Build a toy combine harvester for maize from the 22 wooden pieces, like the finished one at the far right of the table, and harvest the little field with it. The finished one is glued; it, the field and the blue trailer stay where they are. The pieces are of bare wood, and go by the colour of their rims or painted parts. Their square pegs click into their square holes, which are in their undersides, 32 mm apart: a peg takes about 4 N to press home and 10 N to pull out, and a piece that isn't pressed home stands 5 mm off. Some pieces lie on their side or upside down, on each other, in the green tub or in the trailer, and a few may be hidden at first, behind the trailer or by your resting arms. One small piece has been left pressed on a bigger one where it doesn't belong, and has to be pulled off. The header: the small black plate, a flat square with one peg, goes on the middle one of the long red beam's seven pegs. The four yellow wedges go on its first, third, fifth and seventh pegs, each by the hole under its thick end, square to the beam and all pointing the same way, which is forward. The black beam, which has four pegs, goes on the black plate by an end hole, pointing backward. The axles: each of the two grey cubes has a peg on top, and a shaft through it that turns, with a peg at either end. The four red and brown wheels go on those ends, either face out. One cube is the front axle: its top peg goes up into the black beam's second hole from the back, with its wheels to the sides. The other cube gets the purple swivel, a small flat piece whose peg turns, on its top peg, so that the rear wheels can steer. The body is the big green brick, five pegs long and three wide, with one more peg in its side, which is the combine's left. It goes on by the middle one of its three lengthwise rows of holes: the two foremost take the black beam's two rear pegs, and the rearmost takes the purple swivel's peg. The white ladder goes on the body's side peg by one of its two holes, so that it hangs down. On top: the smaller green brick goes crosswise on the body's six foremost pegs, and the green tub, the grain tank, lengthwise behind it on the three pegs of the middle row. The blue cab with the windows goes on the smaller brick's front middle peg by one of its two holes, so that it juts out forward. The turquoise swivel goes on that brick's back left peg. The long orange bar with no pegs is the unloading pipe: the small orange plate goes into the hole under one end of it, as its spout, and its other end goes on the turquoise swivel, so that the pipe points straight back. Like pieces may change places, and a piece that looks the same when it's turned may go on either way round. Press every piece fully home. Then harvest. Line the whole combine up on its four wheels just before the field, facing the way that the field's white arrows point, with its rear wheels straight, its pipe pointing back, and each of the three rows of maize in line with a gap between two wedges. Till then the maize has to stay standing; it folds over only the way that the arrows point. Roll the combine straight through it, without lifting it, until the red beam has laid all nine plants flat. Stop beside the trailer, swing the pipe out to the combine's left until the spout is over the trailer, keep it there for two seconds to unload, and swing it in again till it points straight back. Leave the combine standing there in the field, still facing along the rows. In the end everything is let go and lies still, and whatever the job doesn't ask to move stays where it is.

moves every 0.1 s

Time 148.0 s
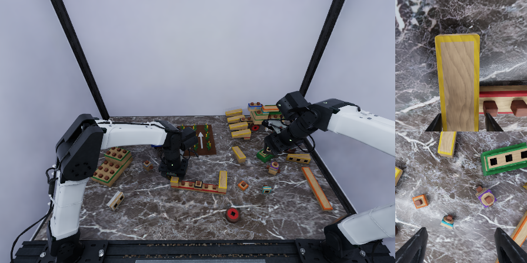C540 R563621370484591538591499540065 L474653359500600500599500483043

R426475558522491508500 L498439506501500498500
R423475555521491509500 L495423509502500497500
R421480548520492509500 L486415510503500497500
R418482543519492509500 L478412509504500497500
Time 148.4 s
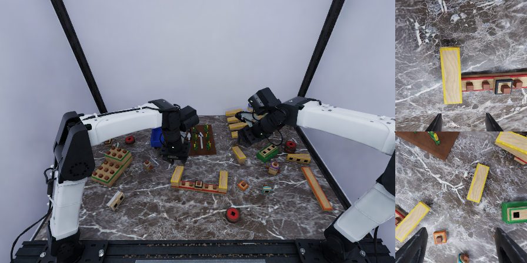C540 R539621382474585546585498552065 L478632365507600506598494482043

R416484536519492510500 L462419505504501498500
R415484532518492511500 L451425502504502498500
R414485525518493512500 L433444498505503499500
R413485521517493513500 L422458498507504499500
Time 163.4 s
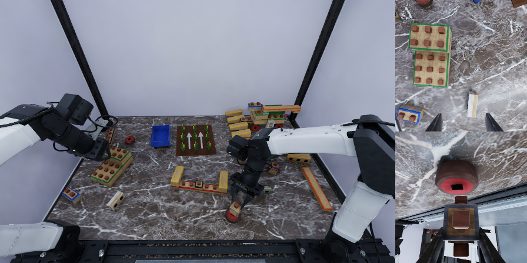C540 R528645325468585459578499438031 L416614356511591539596500473043

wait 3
R500502501
R500503502500498500490
R500505502500496500490
R500506502500495500490
R501507501500495500490
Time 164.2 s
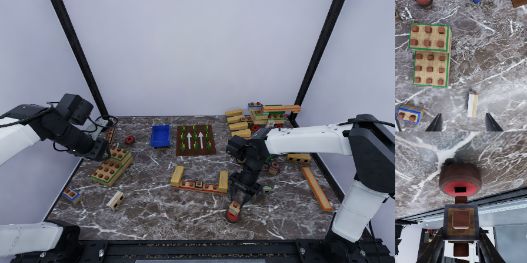C540 R528646326468585458580500439031 L416614356511591539596500473043

R502506501500495500490
R502504500500496500490
R502503500
R502502499
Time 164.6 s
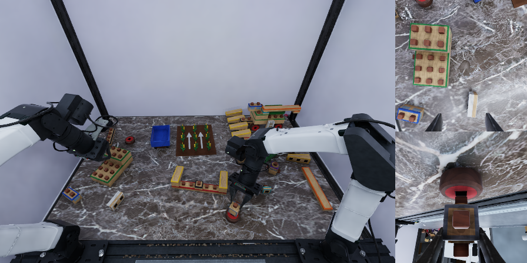C540 R528647327469585457582501442031 L416614356511591539596500473043

R502502499
R502502499
R502502499
R501501499
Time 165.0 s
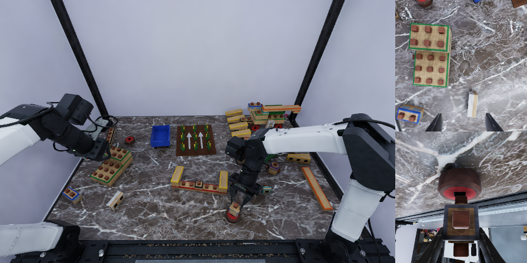C540 R528647326470585457582500443031 L416614356511591539596500473043

R501501500
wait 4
R499501500
R499501500500498499490
R499501500
R499501500
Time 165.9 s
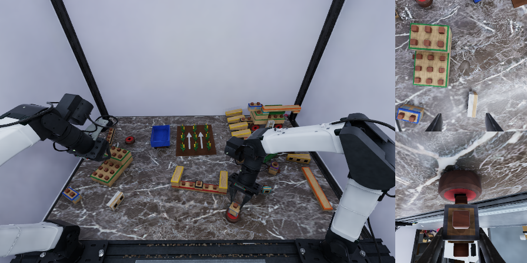C540 R528648327471585456583499444031 L416614356511591539596500473043

hold
hold
hold
R500500499
R499501499
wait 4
R499501499500501501490
R498501499
hold
hold
hold
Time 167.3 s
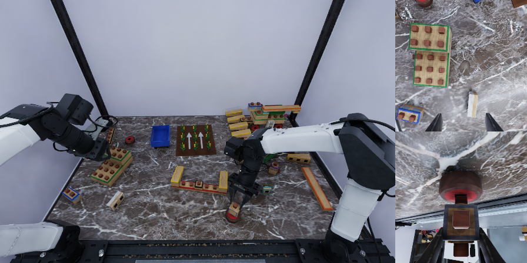C540 R528648327471585456583500444031 L416614356511591539596500473043

hold
hold
R501500498
R501500498
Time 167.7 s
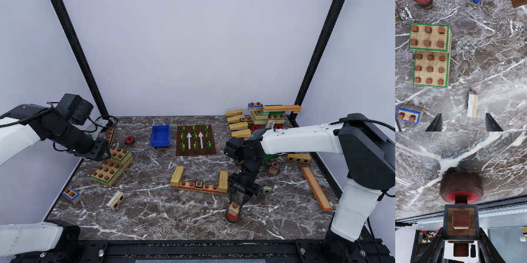C540 R528649327471585457583500444031 L416614356511591539596500473043

hold
hold
hold
hold
hold
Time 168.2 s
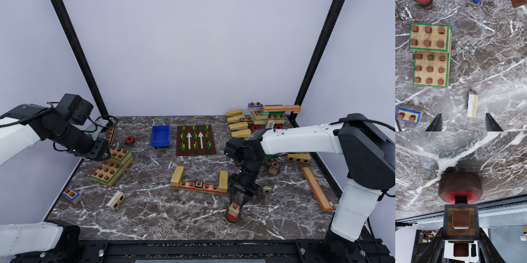C540 R528649327470585456583500444031 L416614356511591539596500473043

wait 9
R500501500
R500503500
R500503500
R500502501
hold
hold
hold
hold
hold
hold
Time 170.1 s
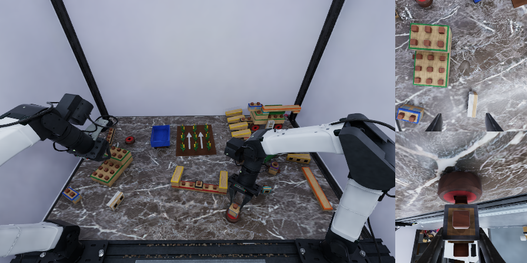C540 R528649326470585456583500444031 L416614356511591539596500473043

hold
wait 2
R501503500
R501504500
R501504499
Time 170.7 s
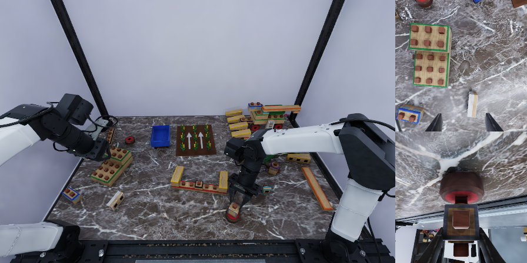C540 R527649327470585457583501444031 L416614356511591539596500473043

R501504499
R501504498
R501504499
R501504499
R502504499
R501503499
R501502500
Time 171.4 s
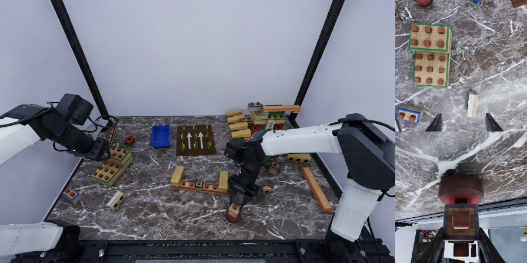C540 R528650326470585456583500444031 L416614356511591539596500473043

hold
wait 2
R504505502502500497490
R507510503503499495490
R510515504504499493490
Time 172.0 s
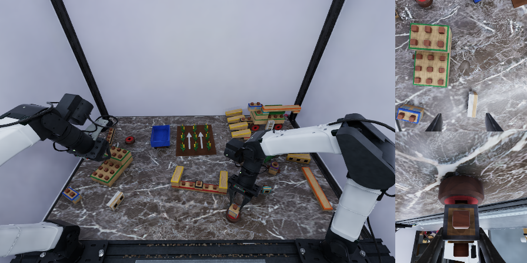C540 R528650327471585457583500444031 L416614356511591539596500473043

R512520505504499492490
R511519505504496493490
R511517506504493493490
R511513504504500493490
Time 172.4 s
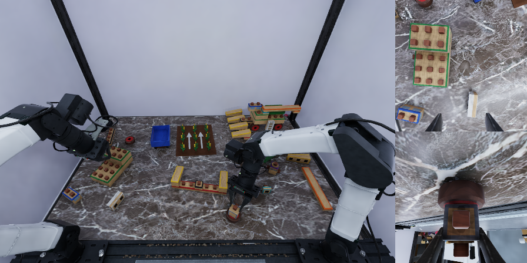C540 R528651327471585456583500445031 L416614356511591539596500473043

R512514504504507493490
R511514504504505493490
R511514504504501493490
R504504501501499496490
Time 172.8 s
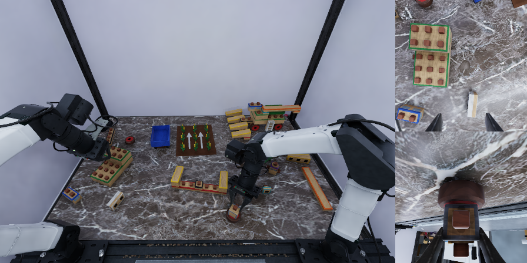C540 R528651327470585457582501443031 L416614356511591539596500473043

R498494499498499501490
R498495499
R499495499
R499496500
R499496500
R498496500
R498496499
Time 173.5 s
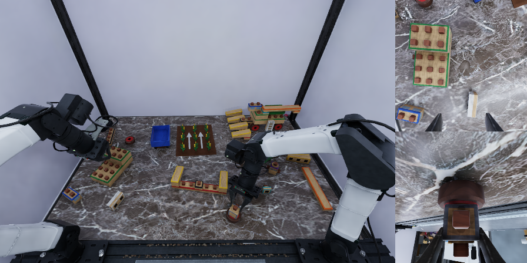C540 R528651327470585457582500443031 L416614356511591539596500473043

R498496500
R499496500
R499496500
R498497500
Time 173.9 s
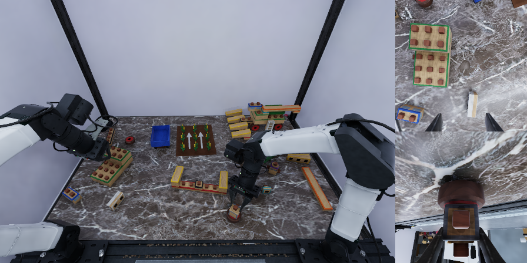C540 R528651326471585456583499444031 L416614356511591539596500473043

R498498500
R498498501
hold
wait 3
R500501500501500500540
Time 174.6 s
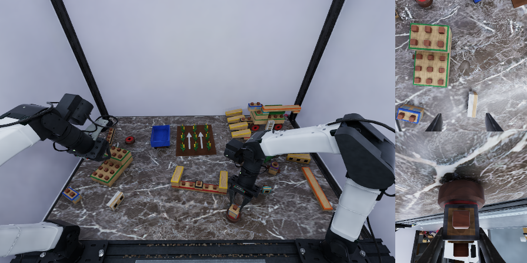C540 R528651326471585456583499444032 L416614356511591539596500473043

R500503500501500500540
R500503500501500500540
R500503501501500500519
R505486509501500500515
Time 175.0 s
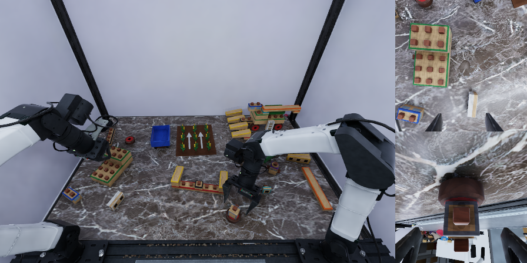C540 R528651326471585456583499444077 L416614356511591539596500473043

R511469517501501500508
R517464539504502499500
R524468557508503498500
R532482567510503496500
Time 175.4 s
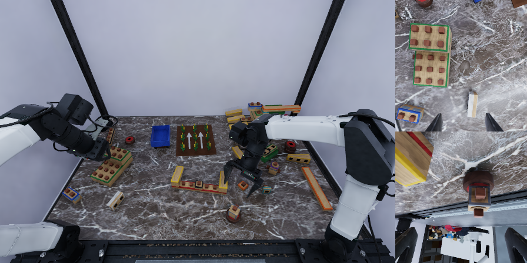C540 R530639341464586463580507440085 L416614356511591539596500473043

R537497570511502492500
R544508568511502489500
R547509568511501488500
R553507566512501488500
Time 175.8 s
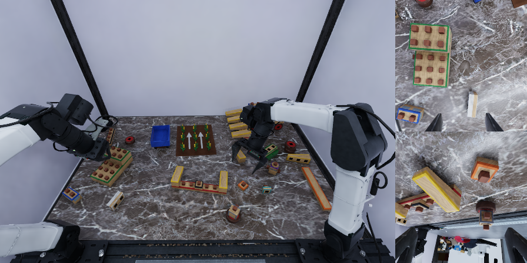C540 R539638361466590473576510436085 L416614356511591539596500473043

R557505566512501488500
R563506561511501487500
R567507557509501486500
R571507552508501485500
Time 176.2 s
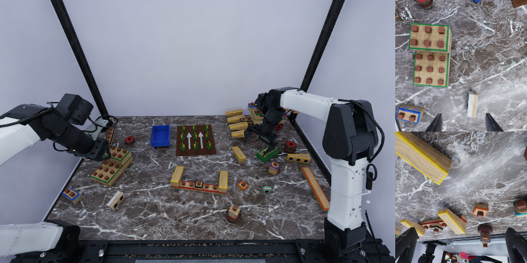C540 R557637385472595488573513433085 L416614356511591539596500473043

R574507548507501485500
R578507542506501484500
R581507538505501484500
R584507531504501483500
